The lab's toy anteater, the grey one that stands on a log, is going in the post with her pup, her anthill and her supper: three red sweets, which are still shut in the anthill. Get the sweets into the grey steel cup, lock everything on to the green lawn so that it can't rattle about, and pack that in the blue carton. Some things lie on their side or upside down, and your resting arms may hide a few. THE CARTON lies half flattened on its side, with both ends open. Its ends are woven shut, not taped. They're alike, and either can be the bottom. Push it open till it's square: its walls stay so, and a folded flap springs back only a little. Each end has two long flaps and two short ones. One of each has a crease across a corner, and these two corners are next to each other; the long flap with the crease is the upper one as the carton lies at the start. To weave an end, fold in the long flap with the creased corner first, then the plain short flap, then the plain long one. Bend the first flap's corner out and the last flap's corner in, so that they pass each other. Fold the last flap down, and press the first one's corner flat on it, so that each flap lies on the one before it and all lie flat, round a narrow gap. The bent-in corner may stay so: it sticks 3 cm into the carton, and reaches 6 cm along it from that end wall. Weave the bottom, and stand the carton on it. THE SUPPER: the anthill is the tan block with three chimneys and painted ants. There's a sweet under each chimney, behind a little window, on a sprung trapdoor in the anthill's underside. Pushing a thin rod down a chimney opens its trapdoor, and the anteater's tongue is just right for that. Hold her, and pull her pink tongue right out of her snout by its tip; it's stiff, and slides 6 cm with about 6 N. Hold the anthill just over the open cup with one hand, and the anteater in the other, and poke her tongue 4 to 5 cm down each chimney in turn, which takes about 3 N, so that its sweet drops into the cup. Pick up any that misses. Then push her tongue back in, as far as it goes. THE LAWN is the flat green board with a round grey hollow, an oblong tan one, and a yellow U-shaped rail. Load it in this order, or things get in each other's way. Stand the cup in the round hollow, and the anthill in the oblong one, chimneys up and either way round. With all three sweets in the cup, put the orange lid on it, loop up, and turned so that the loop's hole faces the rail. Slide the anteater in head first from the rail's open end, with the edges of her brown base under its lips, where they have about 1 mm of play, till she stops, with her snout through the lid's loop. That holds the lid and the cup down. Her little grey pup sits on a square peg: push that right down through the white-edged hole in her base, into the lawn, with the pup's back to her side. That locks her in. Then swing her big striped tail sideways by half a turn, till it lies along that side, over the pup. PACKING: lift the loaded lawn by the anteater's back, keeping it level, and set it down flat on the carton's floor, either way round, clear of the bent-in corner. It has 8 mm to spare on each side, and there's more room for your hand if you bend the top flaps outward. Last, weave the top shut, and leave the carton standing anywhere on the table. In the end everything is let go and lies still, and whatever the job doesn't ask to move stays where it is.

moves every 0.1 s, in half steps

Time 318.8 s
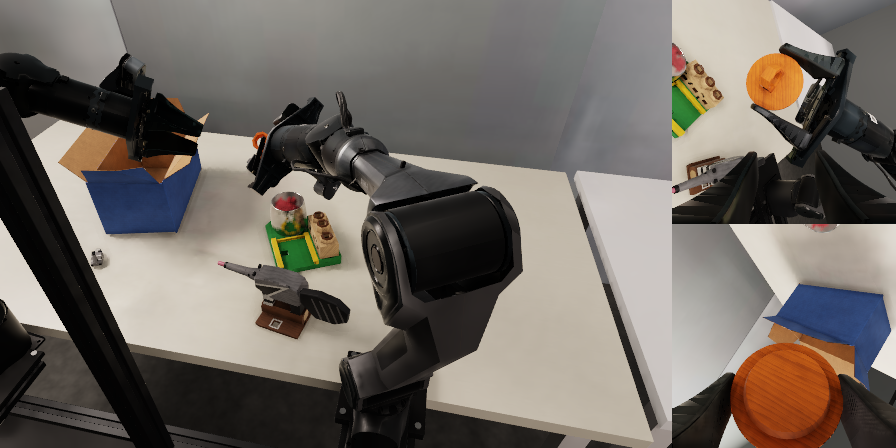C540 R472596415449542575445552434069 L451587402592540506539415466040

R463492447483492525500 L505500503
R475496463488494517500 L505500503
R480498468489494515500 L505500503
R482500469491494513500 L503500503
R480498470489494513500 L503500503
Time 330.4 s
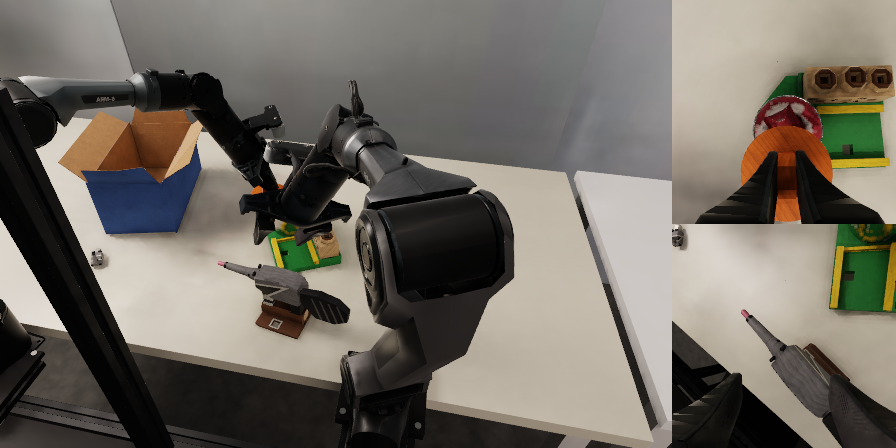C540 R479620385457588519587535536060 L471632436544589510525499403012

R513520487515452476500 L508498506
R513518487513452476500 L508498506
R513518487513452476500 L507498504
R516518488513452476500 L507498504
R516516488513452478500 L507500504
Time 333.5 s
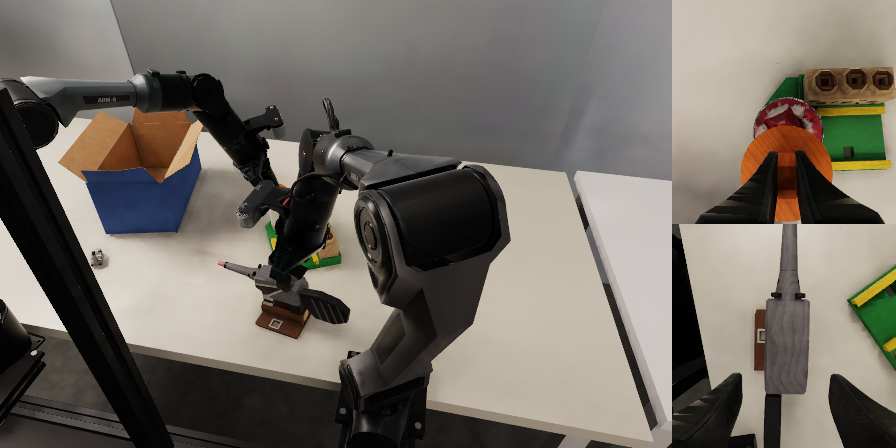C540 R484633380477597508538501593060 L472632436545589511525499403012

R485540508 L529500508
R485534508502502501500 L527498508503498495490
R487522505 L520494507503498495490
R489516505 L521494509503498495490
R490516502 L523494509503496495490
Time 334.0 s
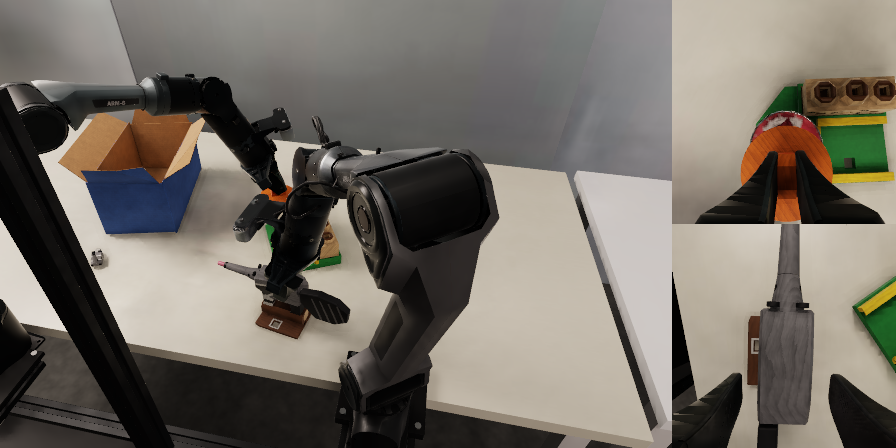C540 R481639381478597509536500593060 L475633437545589511524500403012

R492516502 L522496507503496495490
R492516502 L522496507503496495490
R492516502 L523496509
R492516500 L523494509
R492512500 L518494508
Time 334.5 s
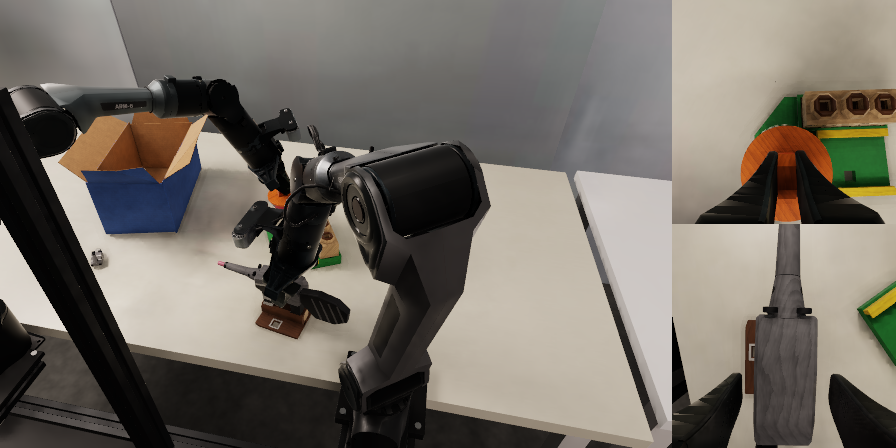C540 R481643381478597509537500593060 L479634437546588512525500403012

R494506499 L512494507
R496502501 L508494506
L507494504
L505494505
L505494505
L505494505
L507494504
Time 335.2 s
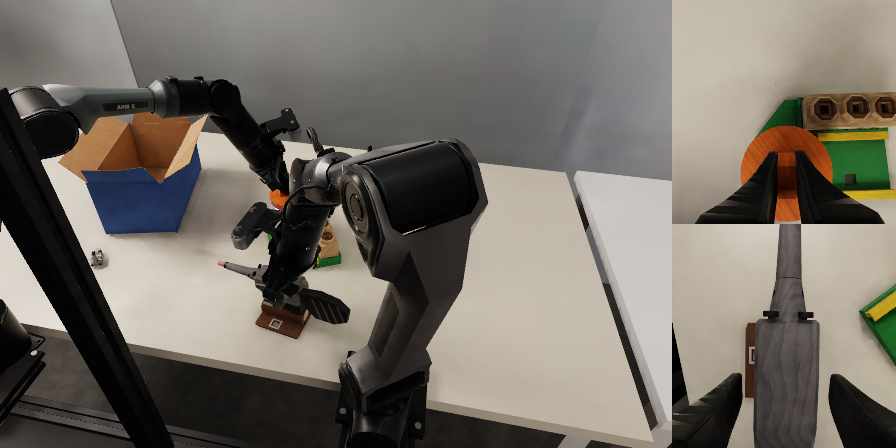C540 R480643381477597509537500593060 L479634437546588512525500403012

L507494504
L505496505
L505496503
L505496505
L505496505
L505496503
L505496503
L503496503
L505496503
L505496503
L505496503
L503496503
R500500500500500500460 L503504503
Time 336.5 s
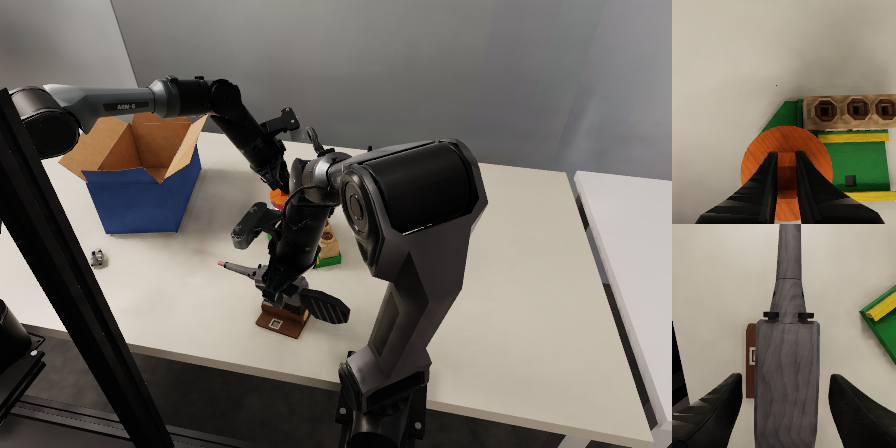C540 R480643381477597509538501593052 L480633438546588512526500403012

R500500500500500500460 L503512503
R500500500500500500460 L503512503
R500500500500500500467 L500518502
R500500500500500500467 L500520500
R500500500500500500467 L501518498
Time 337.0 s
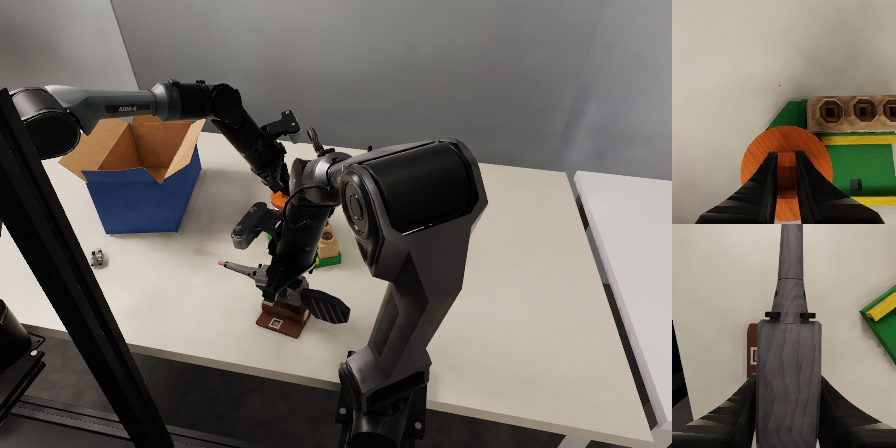C540 R480643381477597509538501593034 L480635438547587513526501404012

L501518498
L501518498
L501516498
L502512500
L502508500
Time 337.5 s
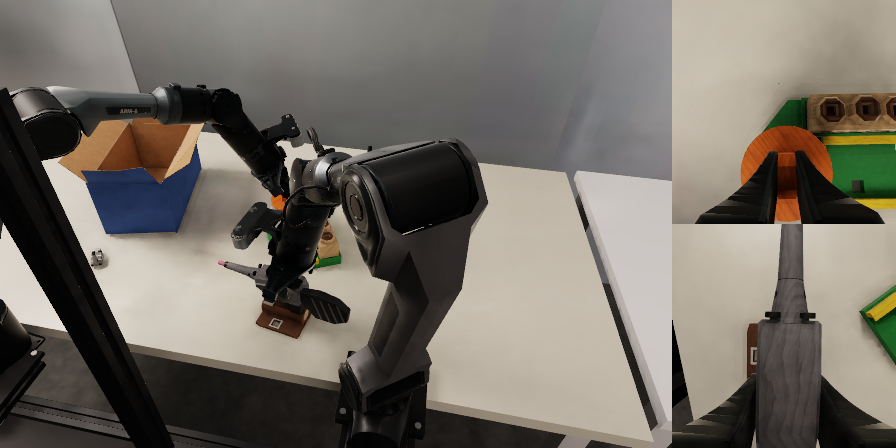C540 R480643381477597509538501593034 L480637438547587514526501404012

L502508500
L502508500
L502508500
L502508500
L502508500
L502508500
L502508500
L502508500
L500508500
L500506498
L498506499
L498508499
R500494500 L497506497498500499490
R500488500 L495504497
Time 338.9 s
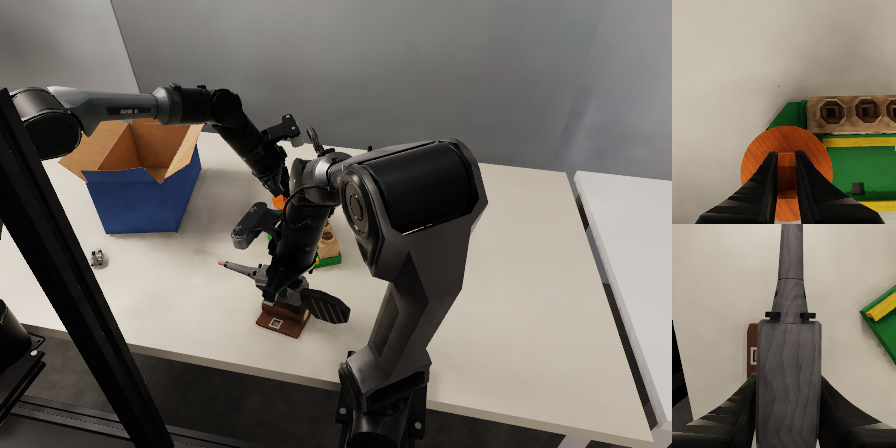C540 R480643381477597509538501593034 L480637438548587513526501403012

R500488498 L493504496
R500482500 L495506495
R499476502 L493506498
R499476502 L493506496
R499478504 L495508495
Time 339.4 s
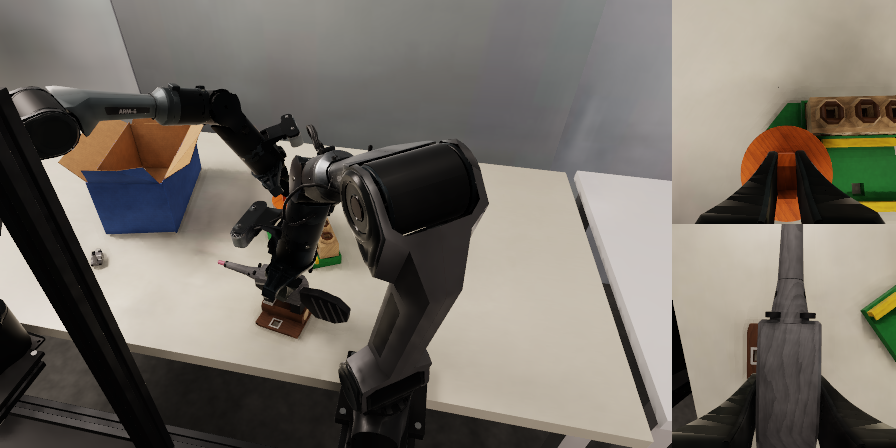C540 R480642381477597508538502593034 L480637438549586514526501403012

R499482504 L495508497
R499482504 L495508495
R499482504 L495508495
R499484504 L493508498498500500517
R499484506 L495508495498500500517
R499484506 L495506497499500502512
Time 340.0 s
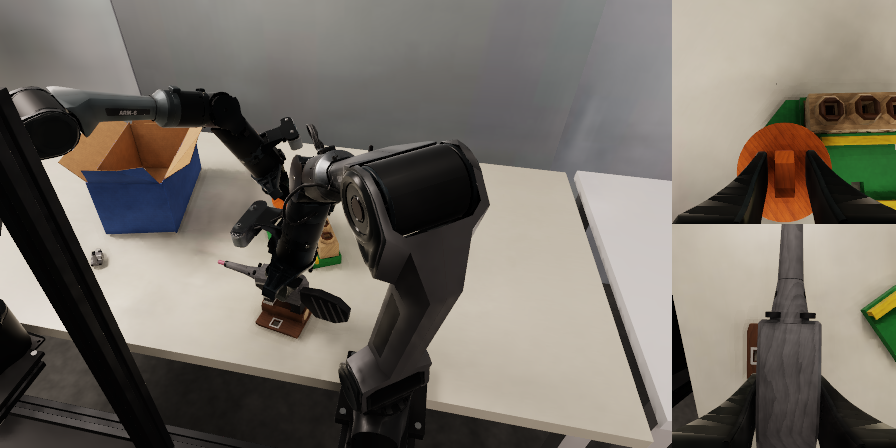C540 R480642381477597508538502592034 L480638438548587513526500403027

R499484504 L496498499
R497484505 L498492500
R499484504 L498492500
R499484504 L498492500
R497484505 L498492500
R499484504 L498492500
R499484504 L498492500
R499484504 L498492500
R499484504 L498492500
R497484505 L498492499
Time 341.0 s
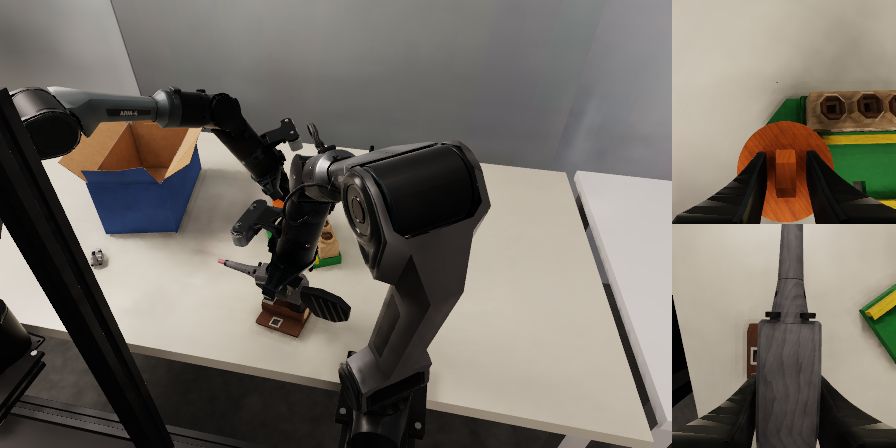C540 R480641381477597508538501593034 L480639438548587513526500403027

R499486504 L498494499
R499492502 L498494499
R499494502 L500494498
R499494502 L500494498
R499494502 L500494498
R500496500 L500494498
R500496500 L500494498
L500494498
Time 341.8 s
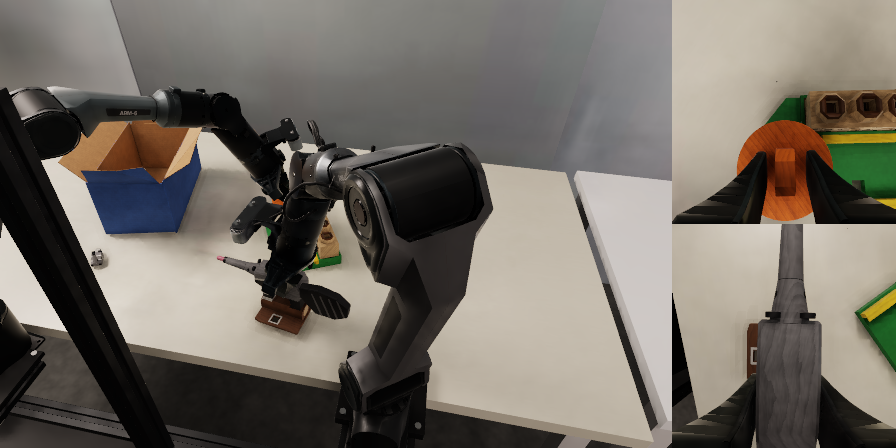C540 R480641381477597509538500593034 L479638438548587513526500403027

L500496500
hold
hold
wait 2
R502466501500504500490 L489480496
R506434501500508500490 L476462493
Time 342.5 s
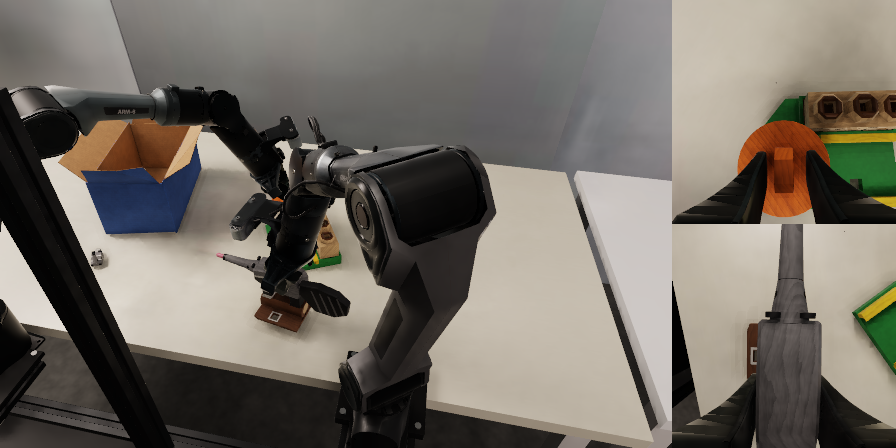C540 R480637382476597510539500592034 L479636437548587513525500403027

R516434500500520498490 L467450491
R527454500497530497490 L463450490
R529480499497538495490 L466476512505512503500
R528492504497542497490 L471500534512526505500
R523500509498542499490 L477514549518536506493
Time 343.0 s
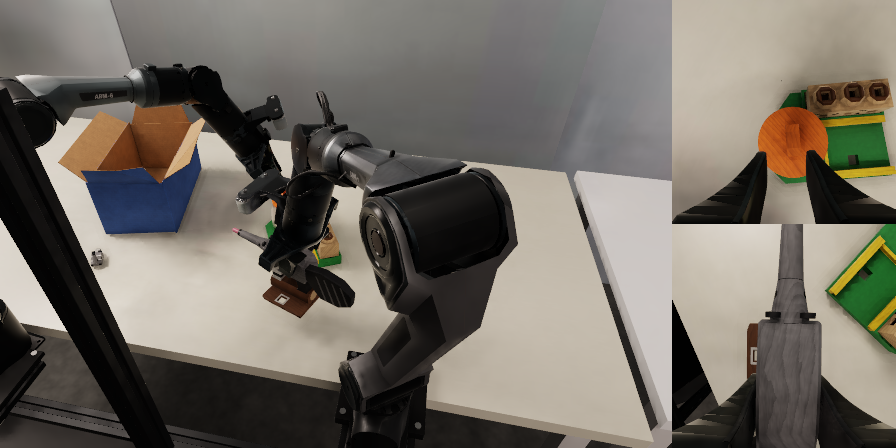C540 R485629382482597513558500581034 L473627439549586513517505402026

R521504509498542499490 L484516553520540506493
R517508512500542498490 L486520553520540506492
R516512515502544500490 L488520552520542506495
R514516517502542501490 L488524546518542506492
R510518518502542501490 L487528542518542508494
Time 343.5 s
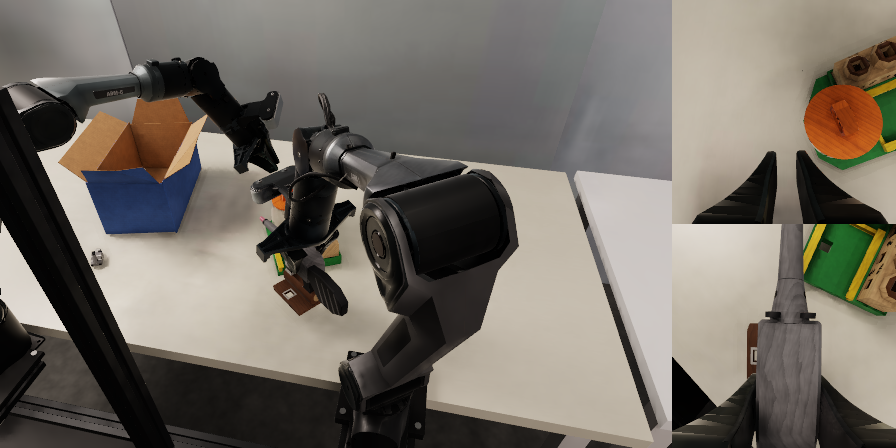C540 R488630384487598517580500560034 L471629451550586512488521403012

R511520520502542501490 L492546527515542511494
R511524520504542501490 L495560514513542513500
R509528520502538501490 L499568502509540512492
R509528519502532501490 L499566496507536513495
R506526517502524501490 L499558496507530511500
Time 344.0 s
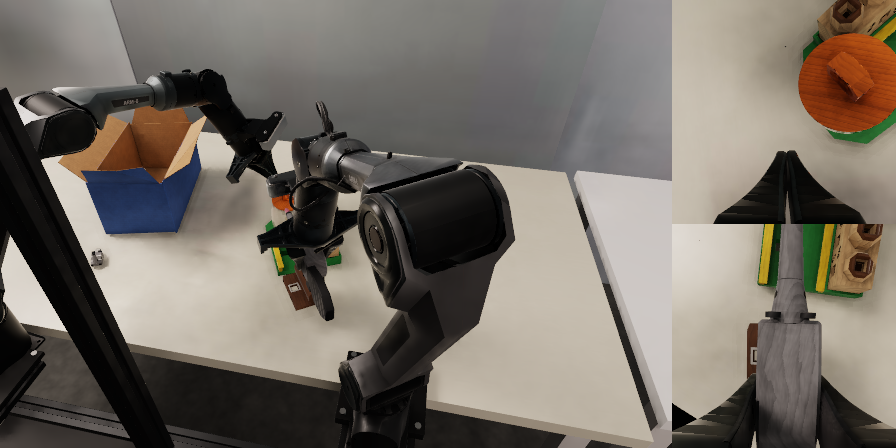C540 R491633387491597523594500535034 L470639453546589507461527412000

R503520512502514501490 L499538496503518505500
R501522514500508500490 L498534499503514505500
R499524515500506500490 L500532498503514505500
R500524516 L500538498501514506500
R500522516 L500538498501514506500
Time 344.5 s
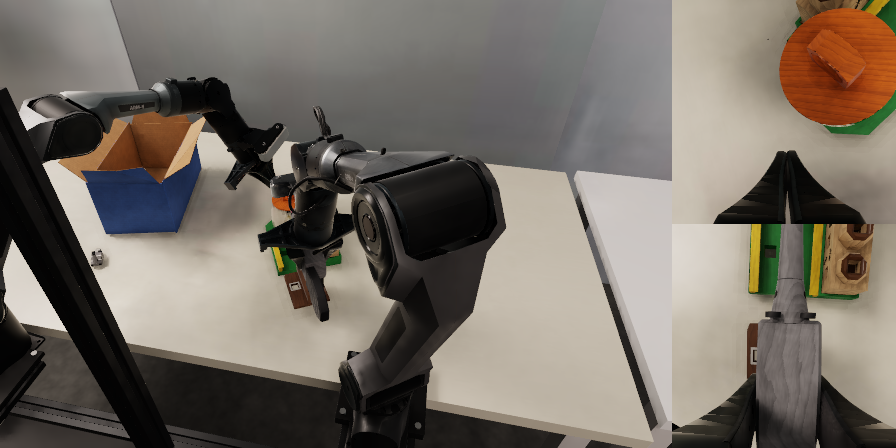C540 R491635390492597523595501530034 L469643453544590505451528417000

R502522516500504500490 L501534496501512506500
R502524516 L501530496503512505500
R501522514502504500490 L501530496503512505500
R500518510 L501526498501510504500
R499514506 L500522498501506504500
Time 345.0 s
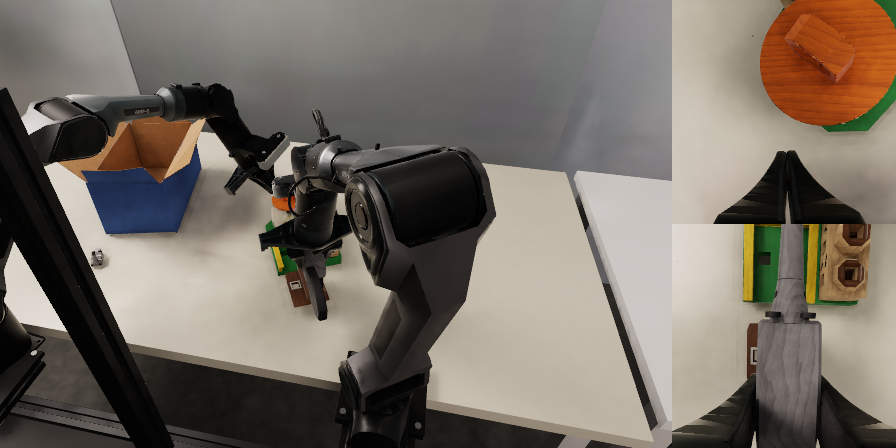C540 R491637392492597524596501528034 L469646453542591504445529422000

R501514504 L500516500
R500514502 L500514498
R500512502 L500514498
R500512502 L501514498
R500512502 L501514498
R500512502 L501514498
R500512502 L501514498
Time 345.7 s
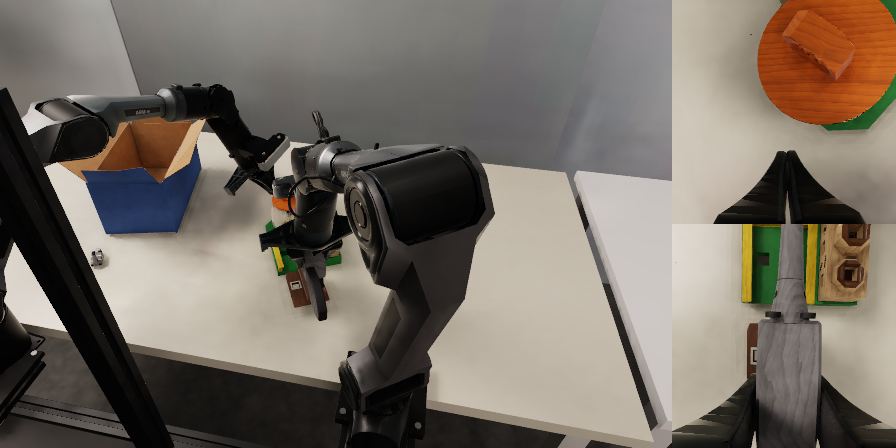C540 R491638392492597524596501527034 L469647453542591504444529422000

R500510502 L500514498
R500506500 L500512500
L500508500
L500506500
L500504500
L500504500
L500504500
L500504500
L500504500
L500504500
L500504500
L500504500
L500504500
hold
R499504504 L501526496
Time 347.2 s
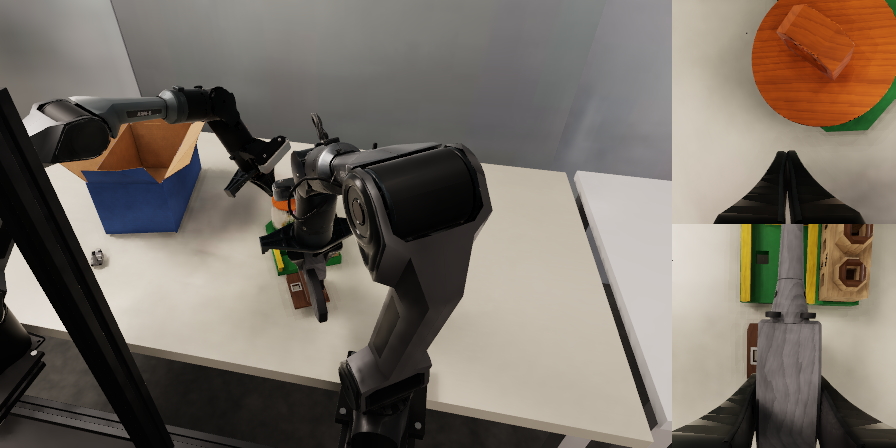C540 R491639392493597524596500528034 L469648452541591503444528422000

R498506507 L504542491
R498506507 L504552489
R498504507 L506538490
R498502507 L504530493
R498502509500502502490 L504524493
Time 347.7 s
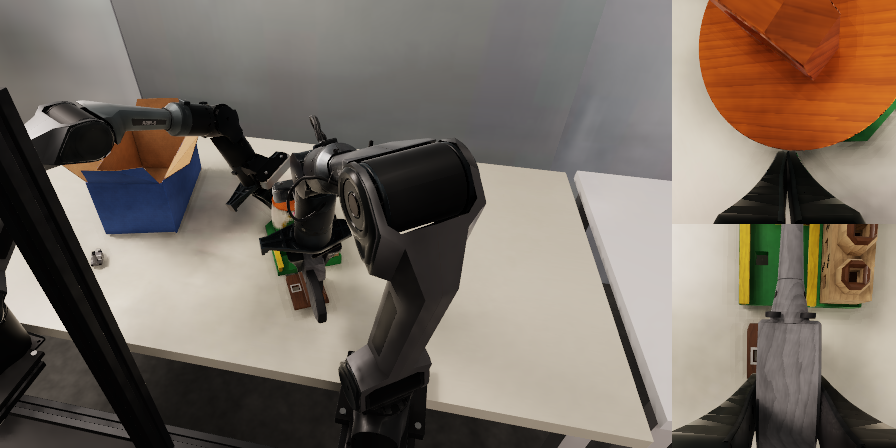C540 R490640393493597524596500527034 L469656451540591503443528423000

R498502509 L504524493
R496500511 L504522493
R498498509 L503516495
R496496511 L504512491
R495494515 L503514487
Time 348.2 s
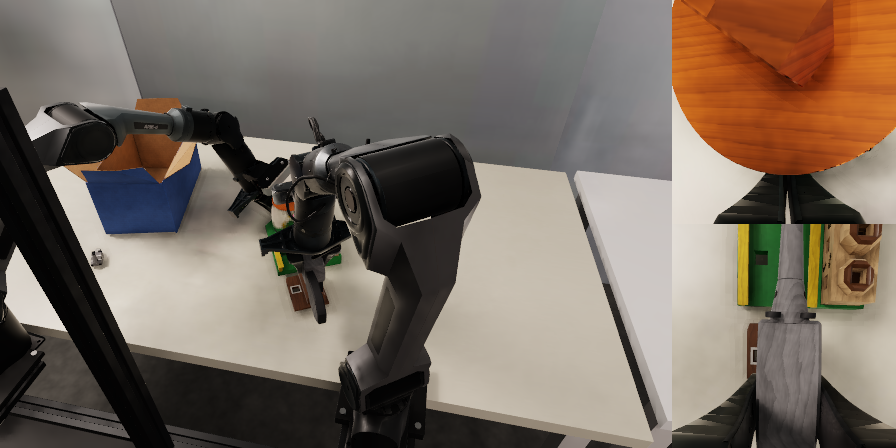C540 R490642393493597523596500527034 L470659450541591504444529423000

R496494517 L504516483
R496492517 L504518481
R497492513 L502518481
R498492511 L500518482494500501500
R498492511 L498518484494500501500
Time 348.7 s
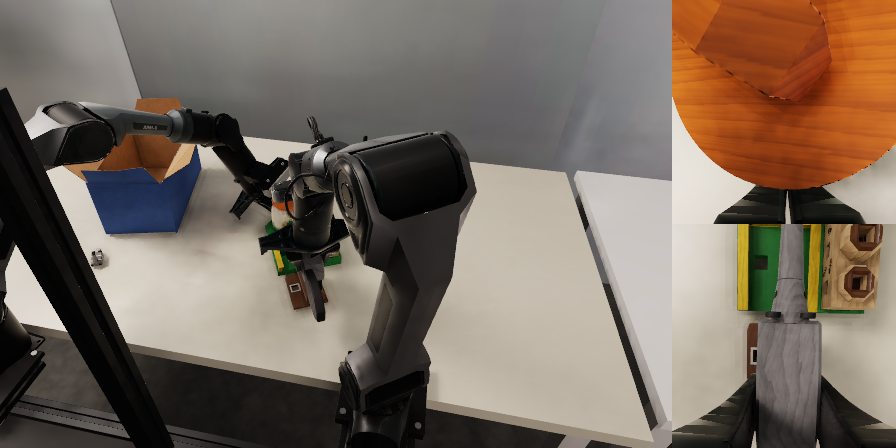C540 R490642395493597523596500527034 L471659450542590506444531423000

R498492509 L498518484492500502500
R498492509 L498518484493500504500
R498490509 L496518484495500503500
R498492509 L496518484495500503500
R498492509 L496518484493500504500
R498492509 L496518484493500504500
R498492509 L496518484495500503500
R498492509 L496518484495500503500
R498492509 L496518484493500504500
R499494504 L496518484493500504500
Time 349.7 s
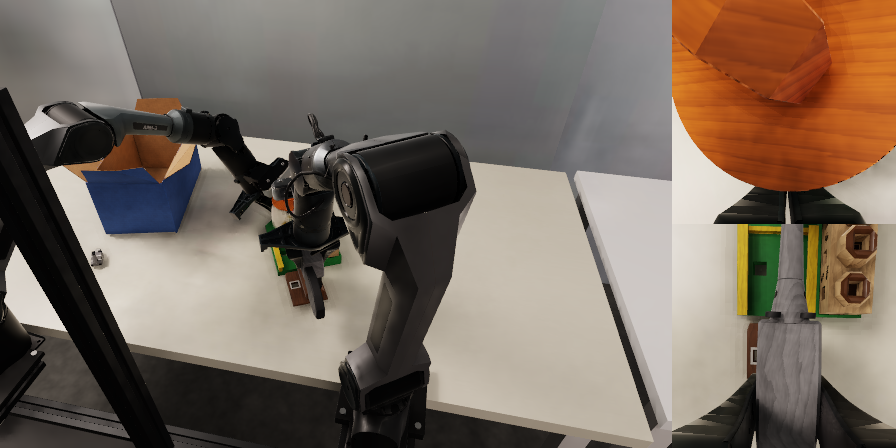C540 R490641396493597524596500527034 L471659450543590506444531423000

L496518484493500504500
L496518484495500503500
L496518484495500503500
R498498507 L496516484495500503500
R496496511 L496516484495500503500
R496496517 L496516484495500503500
R496500519 L496518484495500503500
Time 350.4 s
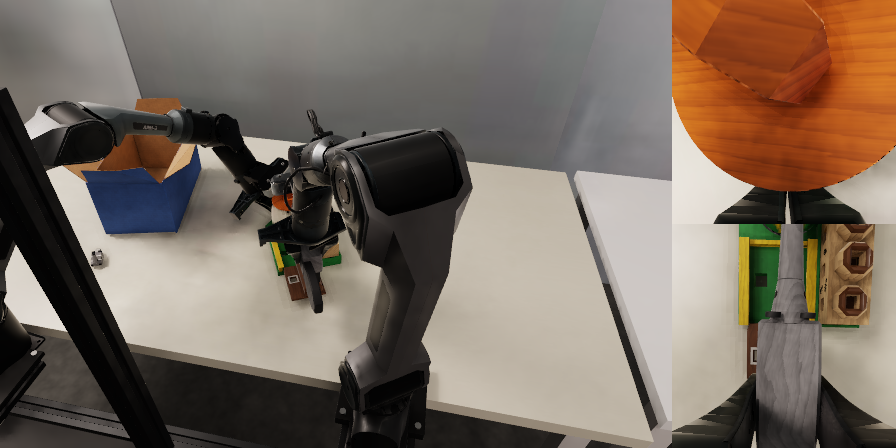C540 R489640398492597525596501527034 L471659450543590506444531423000

R493502522 L496518484495500503500
R492500527 L496516484495500503500
R491500533 L496516484495500503500
R490500537 L496516484495500503500
R491500539 L496516484495500503500
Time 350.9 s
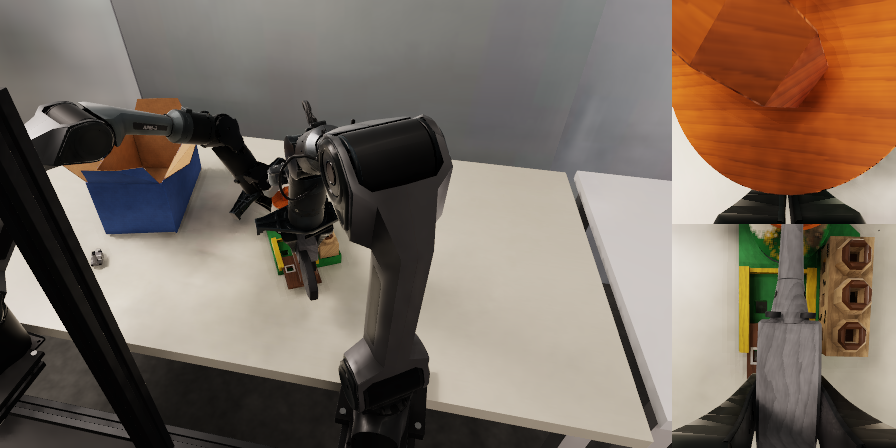C540 R487640406492596525596501527034 L471659450543590506444531423000

R490500537 L496516484495500503500
R492500537 L497516486495500503500
R492500537 L497516488495500503500
R490500537 L497514488494500501500
R490500535 L497514488494500501500
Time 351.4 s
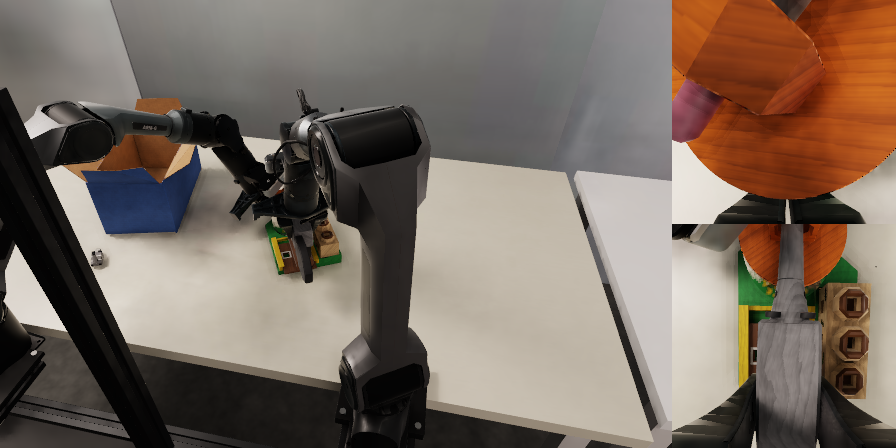C540 R485640415492596525596501527034 L471659450543590506445532423000

R490500537 L497514488495502503500
R490500537 L497514488
R492500537 L498514490
R492500537 L497514488
R491500539 L497514488
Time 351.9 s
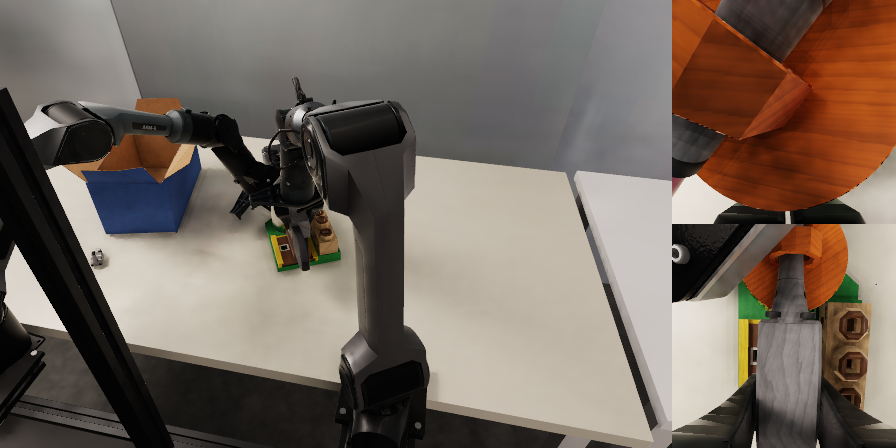C540 R483640420493598521596501527034 L471659450543590507446532422000

R492504535506502501490 L499514486495502503500
R492504529509502502490 L500514482493504504500
R493504524509502502490 L501514477493504504500
R493504524509502502490 L501514477493504504500
R493504524509502502490 L501514477493506504500
R493504524509502502490 L501514477493506504500
R495504515509502502490 L501514477493504504500
R498506511509502502490 L501514477493506504500
R498506507509502502490 L501514477493506504500
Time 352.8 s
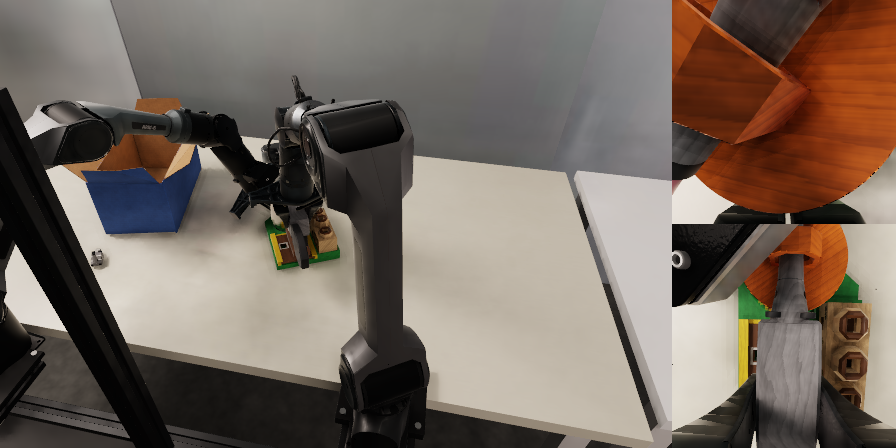C540 R483640421493597521596501527034 L470659451543590508447533422000

R500504500509502502490 L501514477493506504500
R501504496507502502490 L501514477493506504500
R502504491 L501514477493504504500
R502502491 L501514477493504504500
R501502494 L501514479493504504500
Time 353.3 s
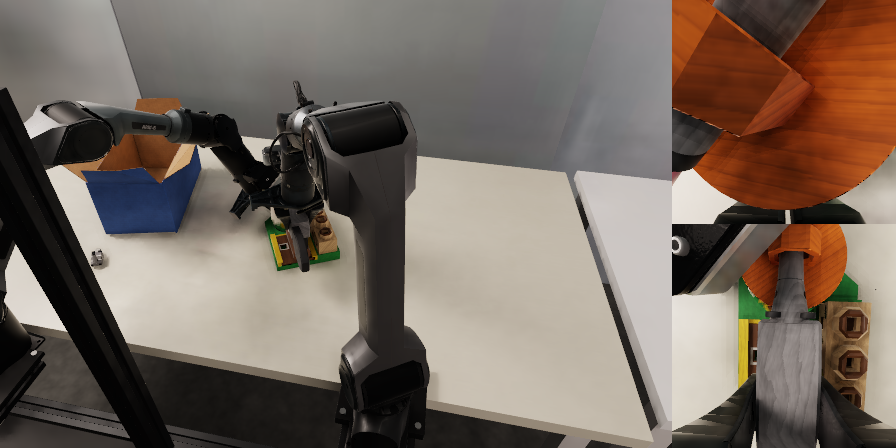C540 R483640420492597524596501527034 L470659451543590508447533422000

R501502496 L501514479493504504500
R501502496 L501514479493504504500
R501502494 L501514479493504504500
R501502494 L501512479493504504500
R501502496 L501514477493504504500
R501502496 L499512480493504504500
R501502496 L499512480495504503500
R501502496 L501512479495504503500
R501502496 L501512479493504504500
R501502496 L499512480493504504500
R501502496 L499512480495504503500
L500512482495504503500
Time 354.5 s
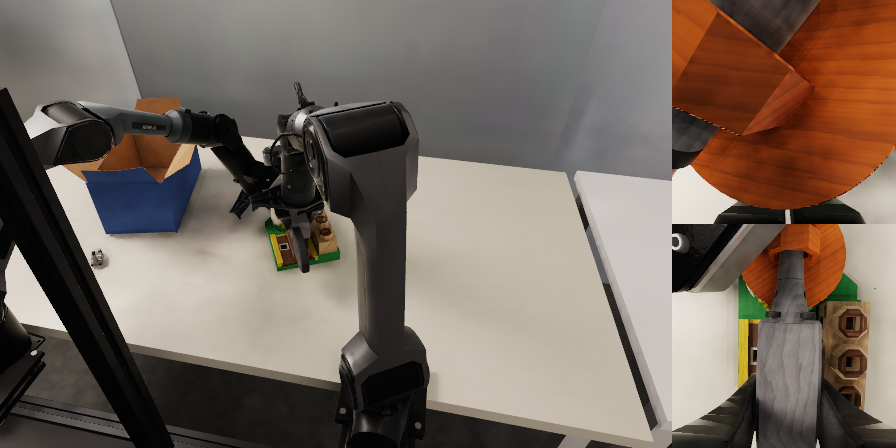C540 R483640420492596525596501527034 L471659451543590508446533422000

L500512482495504503500
L500512482495504503500
L500512482495504503500
L495488497495504503500
L489464515495504503500
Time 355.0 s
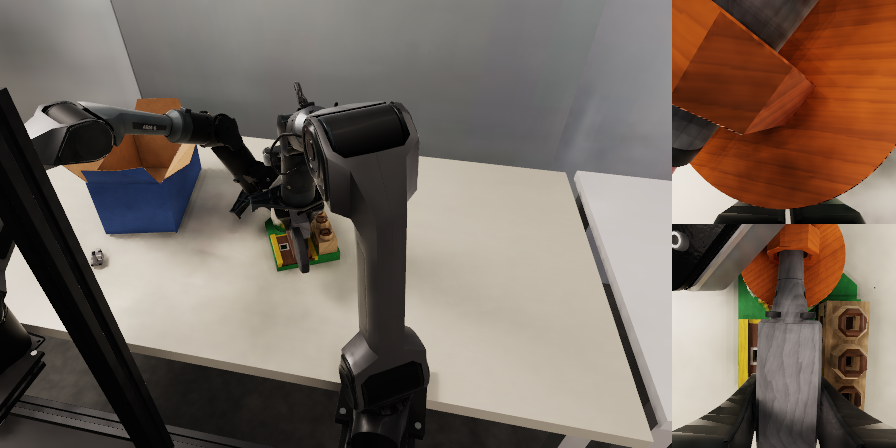C540 R483640420492596525596501526034 L471659451543590507446532422000

L485444530495502503500
L487444530
L483422539507496496514
L478402553517492494506
L472382564522490491500
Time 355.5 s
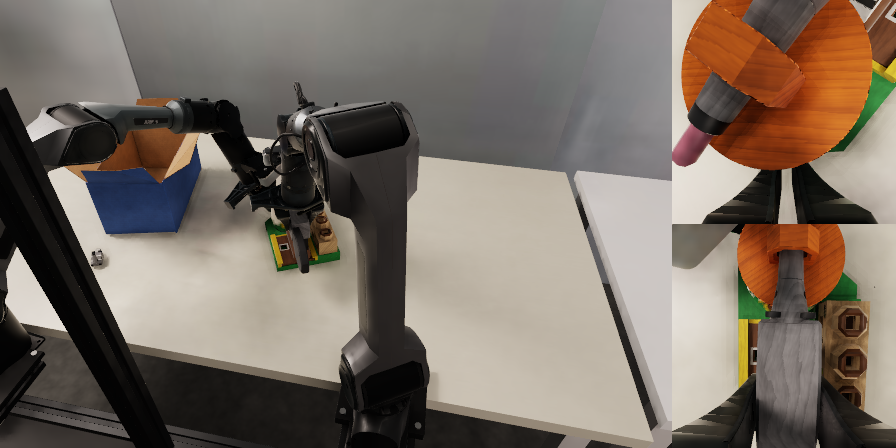C540 R483640419492596525597501526034 L468654450538592498441523423005

L476394561522490491500
L472388562526490488500
L468382557528488489500
L462372556530488489500
L467394551526488490500
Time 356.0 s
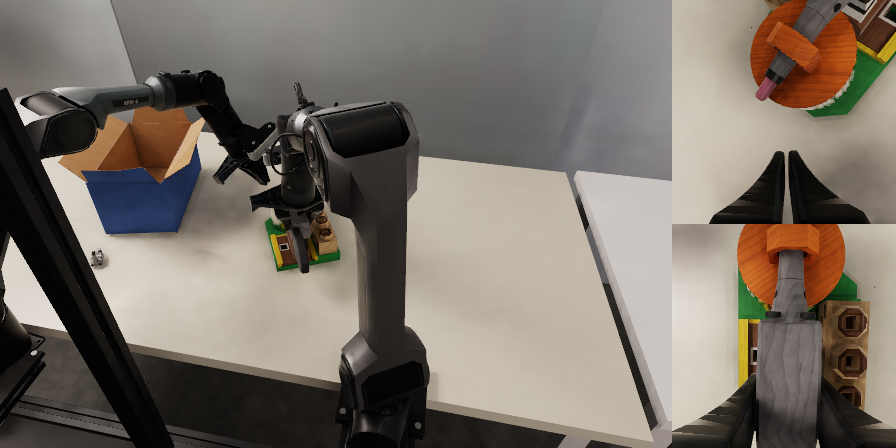C540 R483640419492596525597501526034 L464639454540591507442531424003

R504498501500508500490 L463396544527488492505
R511496504500518500490 L455392537527488493505
R517494504500528500490 L449380535529488493500
R515494503500522500490 L459396534525488492500
R515496503500518500490 L456398529525488492500
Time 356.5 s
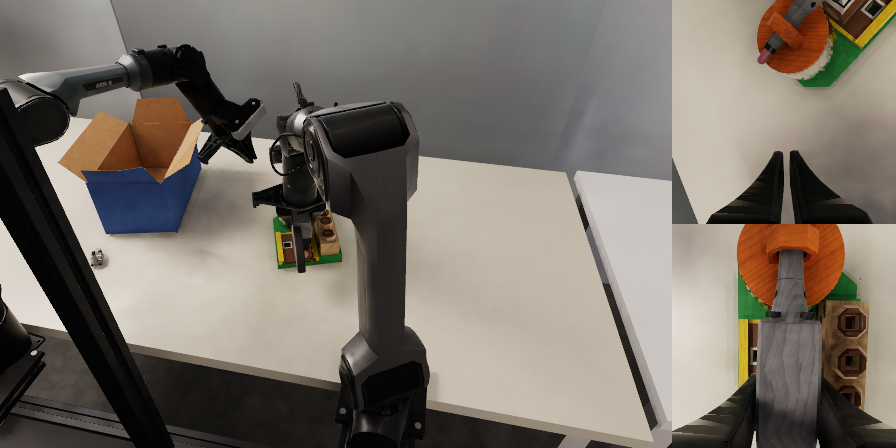C540 R485640420495596526599501515034 L459627454540591514443537426004

R513496501500518500490 L450396522527488493500
R515496501500520500490 L443384520529488493500
R512496499500514498490 L455400525527488493500
R512496499500514498490 L453402517527488493505
R514496499500516498490 L447400509528488495505
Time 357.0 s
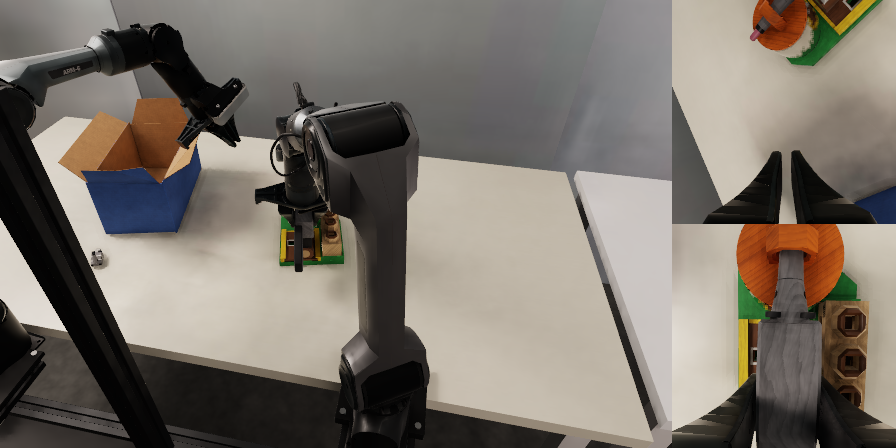C540 R487640421498596527600501503034 L451615452538590523444542429007

R516496498500520498490 L439392502530486497500
R512496497498514499490 L453406509525488494500
R512496497498514499490 L451412499526488496500
R514496497498516499490 L446414488526490498500
R516496498498520499490 L437408478529488499500
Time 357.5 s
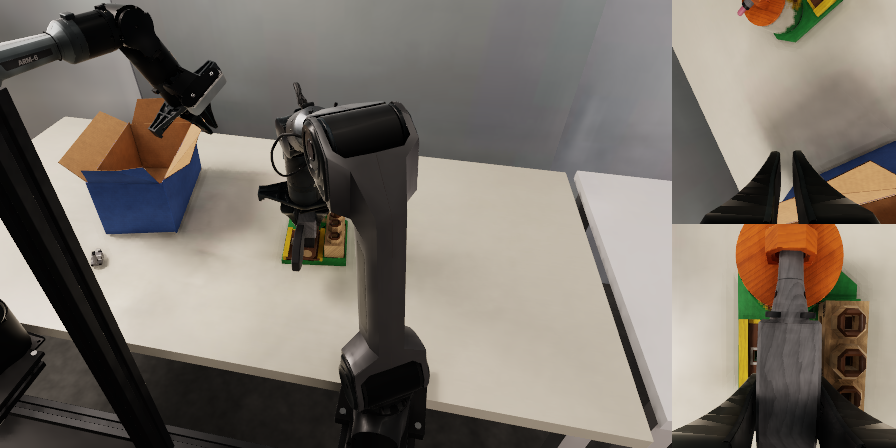C540 R489640421501596527600501492034 L442605446533589532444546431008

R512496497498514499490 L453418491526490498500
R512496499498514499490 L451428485526490498508
R514496499498516499490 L444436474525490502508
R516494500498520499490 L437436462528490504500
R514494499500516498490 L452438481525492500500
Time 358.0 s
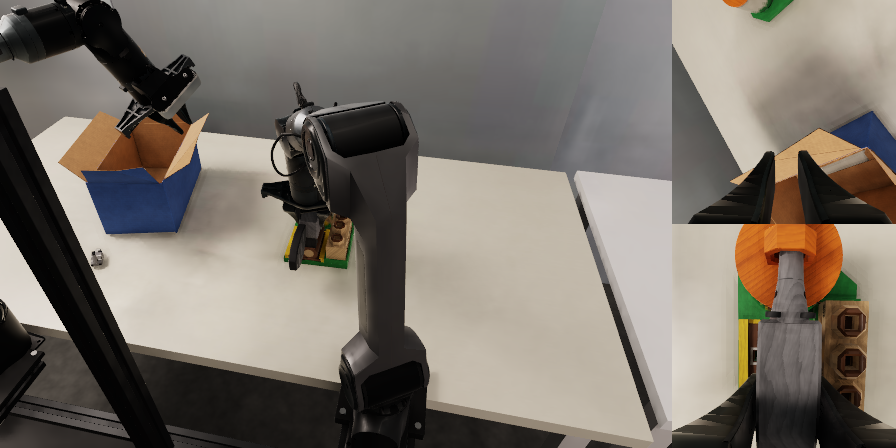C540 R490640421504596527598501483034 L434600437527588539442547433016

R515496501500516498490 L454452478525492500505
R515496501500518498490 L449464469524492505505
R516496500498520499490 L442470456524494507500
R514496499498514499490 L456464478523494501500
R516496500498518499490 L458476479523496503505
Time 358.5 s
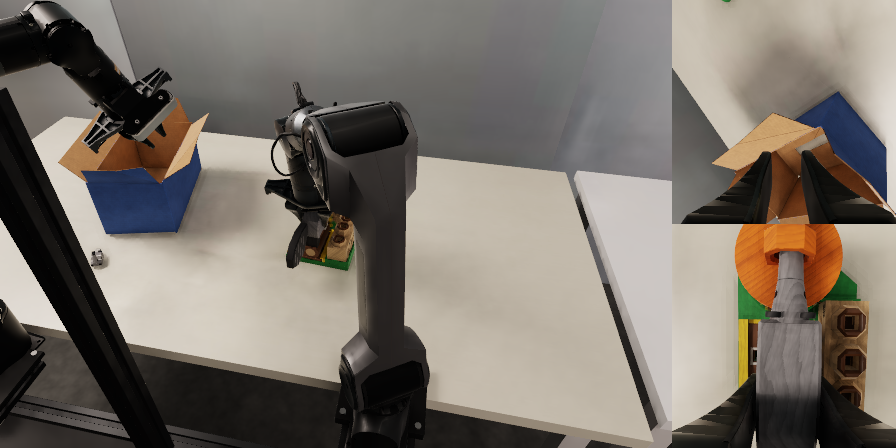C540 R492640421507596527596501471034 L425600426517588545437545437022

R518498500498524499490 L457488473524498507505
R523498501498530499490 L452498464525498510500
R518498500498522499490 L465486484521496503500
R514498499498512499490 L468494487522500505506
R510498500498506499490 L467506483524504507506
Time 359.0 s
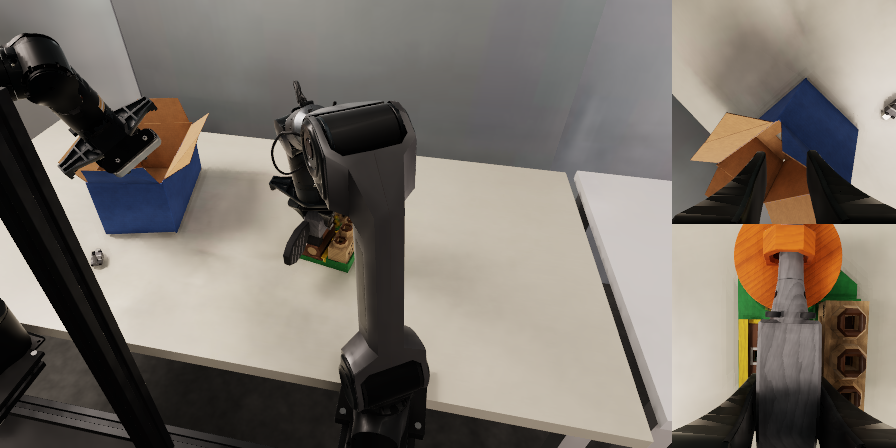C540 R494640422510596526592501460034 L417607416506586551429539442029

R510498498 L464518478525506510500
R510498498 L466524479526508512505
R510498498 L471528482526510512505
R510498498 L479520489524510507500
R510498498 L482524492525512509505
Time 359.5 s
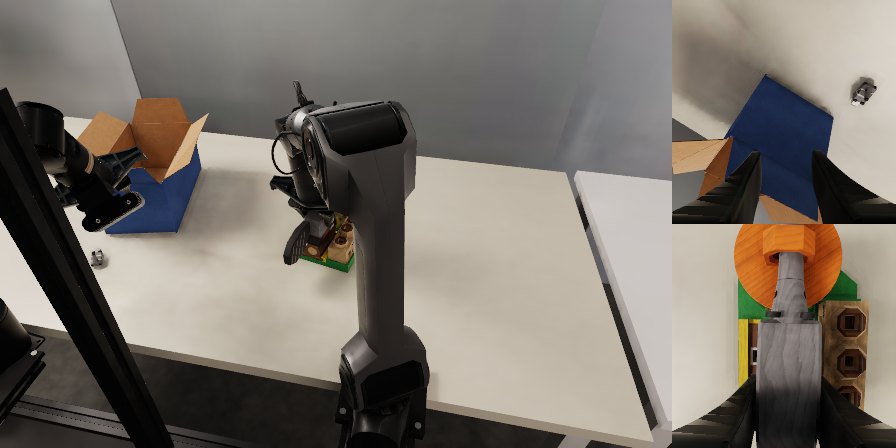C540 R494640422510596526591502459034 L409617409496581559418531452035

R508498498 L481532490525516510505
R506498499 L489520496522514505500
L489526496520516506500
L490534494520520507500
L496524499517516502500
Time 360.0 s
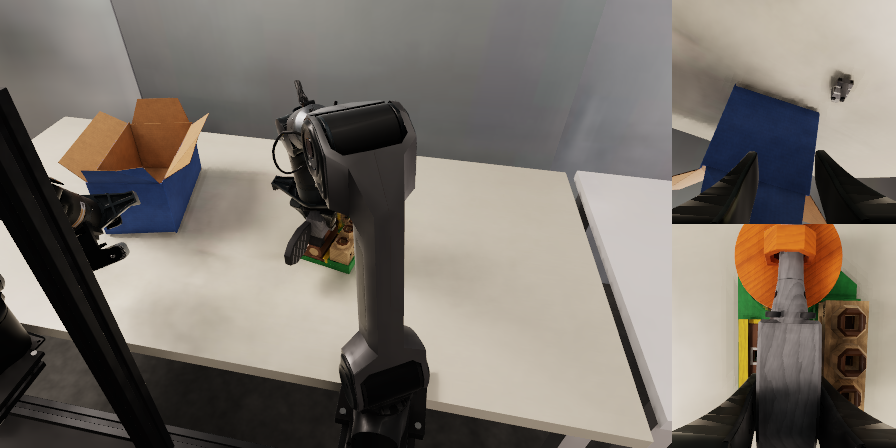C540 R495640421511596525591501458034 L402629404491571569408520467040

L494530499515516503500
L491542496513518509500
L493538496510518508500
L488540495506512507500
L485542495501508506500
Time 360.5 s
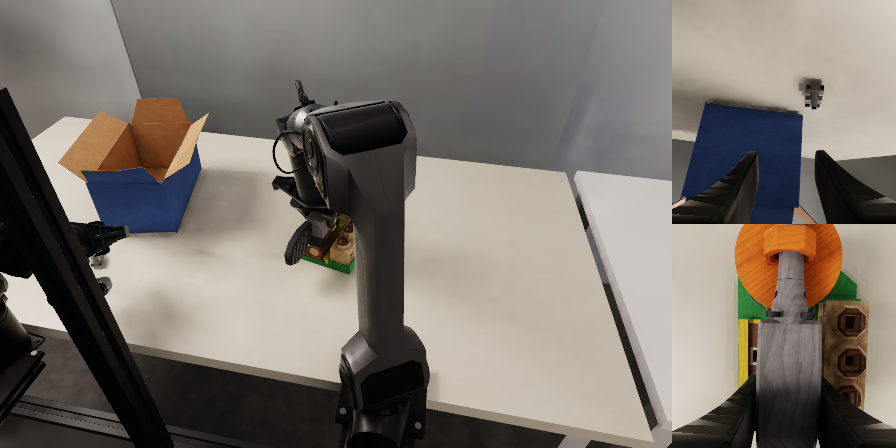C540 R495640421511596525590501457034 L395638403487564576403507477040

L484544494499504506500
L490538494497504505500
L498534500496502499500
L504530507494500493500
L508526508494498491500
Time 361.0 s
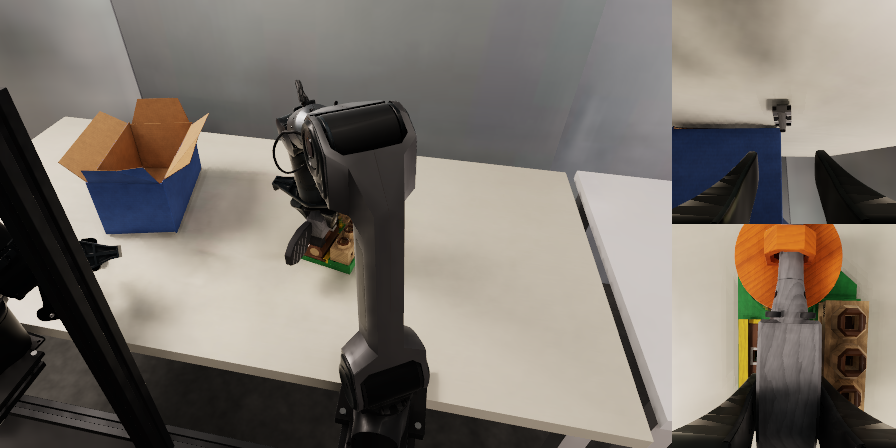C540 R495640421511596525591500458034 L389645403481562576403498478040

L510522508493498489500
L512520507493498489500
L512518507494500491500
L514518507494500491500
L512518507494500491500
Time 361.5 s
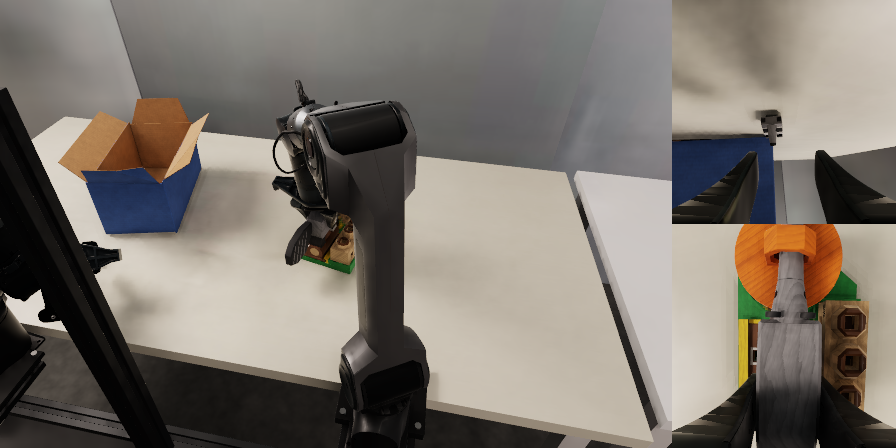C540 R495640421511596525591500458034 L386648405478562575403494476040

L514516505495500489500
L517512502495500489500
L519508502495500487500
L520506499495500487500
L520506499495500487500
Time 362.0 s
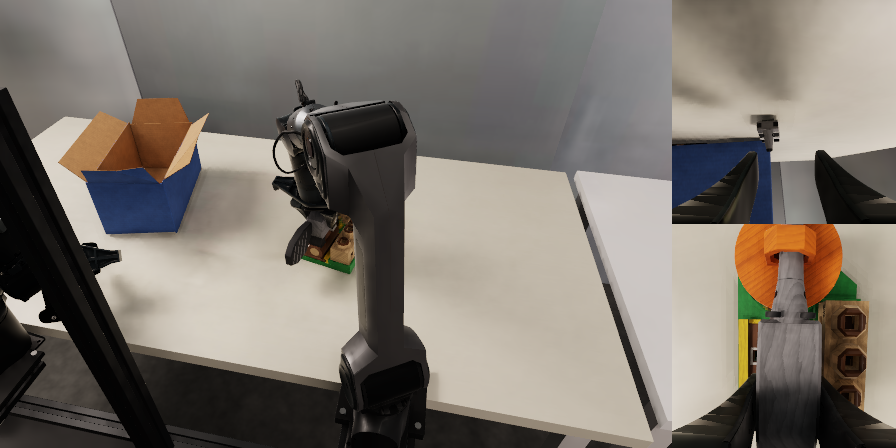C540 R495640421511596525591500458034 L386649405477562575403494475040

L520506499495500487500
L520506499495500487500
L520506499495500487500
L520506499495500487500
L520504499495502489500
L518502500498502490500
L516502500498500490500
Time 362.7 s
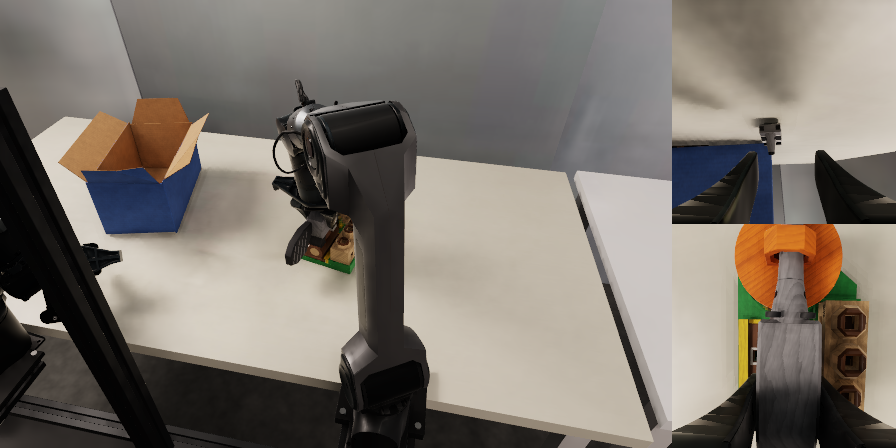C540 R495640421511596524591500458034 L386650405478563575403495475040

L516500500498500490500
L516500500496500493500
L516502500496502493500
L516502500498502490500
L516500500498500490500
L516500500498500490500
L516502500496500493500
L516502500496502493500
R498500500500500500522 L516502500498502490500
R498500500500500500522 L516502500498502490500
